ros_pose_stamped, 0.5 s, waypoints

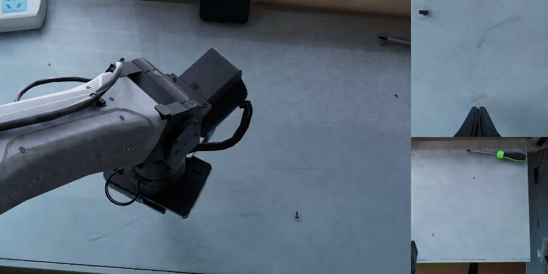R 272 -273 318, 46 1 -89, 1 -100 -1, 98. L 230 57 33, 4 4 -100, -36 -93 -5, 3. Camera 2 0 718, 41 1 -91, 8 -100 3
right_pose: {position: {x: 0.2725, y: -0.2727, z: 0.3181}, orientation: {x: -0.972, y: -0.002, z: -0.236, w: 0.005}}
right_gripper: {position: 0.0982}
left_pose: {position: {x: 0.2304, y: 0.0572, z: 0.0331}, orientation: {x: -0.982, y: 0.185, z: -0.015, w: 0.024}}
left_gripper: {position: 0.0030}

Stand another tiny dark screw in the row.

right_pose: {position: {x: 0.2725, y: -0.2726, z: 0.3182}, orientation: {x: -0.972, y: -0.002, z: -0.236, w: 0.006}}
left_pose: {position: {x: 0.2646, y: 0.0408, z: 0.0463}, orientation: {x: -0.960, y: 0.148, z: -0.239, w: -0.008}}
left_gripper: {position: 0.0000}
